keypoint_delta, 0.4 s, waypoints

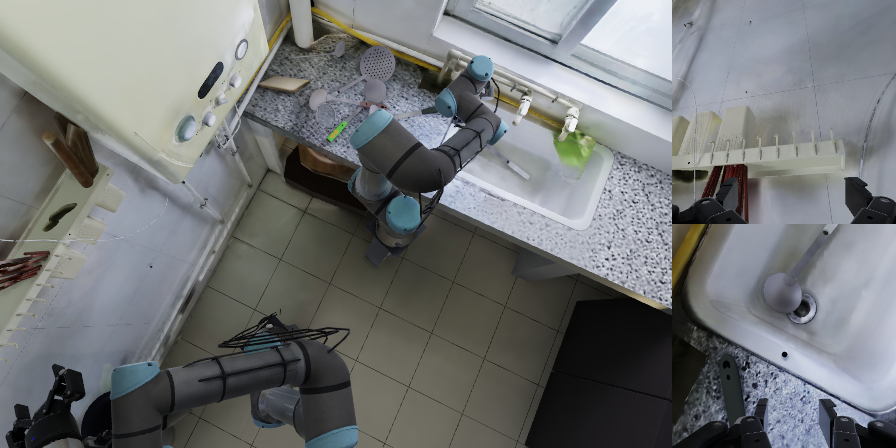R 422 1463 705, 0 100 0, 3 0 -100, 46. L -557 871 -129, -62 57 53, -65 0 -76, 88. Camera 1764, 0 98 20, 100 0 0

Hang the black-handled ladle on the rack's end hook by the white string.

R438559571488499503514500497 L500500500
